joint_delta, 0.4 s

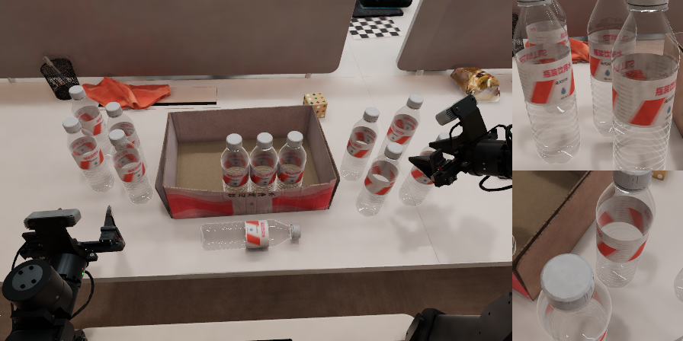R joints -31 69 70 -59 -47 -51, 299 -335 248, 67 45 -59, 56 -83 0, 56. L joints 2 2 0 -1 -3 0, 248 309 154, 100 4 -7, 4 -100 0, 87. Camera -119 8 714, 64 -4 -77, -5 -100 1

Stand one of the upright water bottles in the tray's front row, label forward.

R500478471523491517499
